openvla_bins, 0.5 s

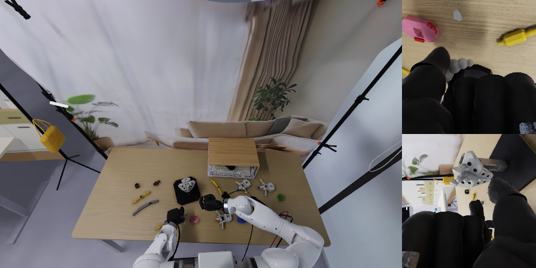R 26 382 1107, -28 -2 96, 96 -3 28, 24, tips 2 -128 206, 11 -155 198, -20 -127 106, -7 -125 94, 13 -116 90. L -110 517 1150, 62 40 68, -37 -61 70, 13, tips -10 142 203, 6 157 195, -19 130 105, -5 128 94, 12 123 87. Camera 1270, 1 -67 -74

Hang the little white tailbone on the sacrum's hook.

128 128 128 128 128 128 70 128 128 128 128 128 128 128 128 128 128 128 128 128 128 128 139 101 143 130 144 61 0 128 128 128 128 128 128 128 128 128 128 128 128 128 128 128
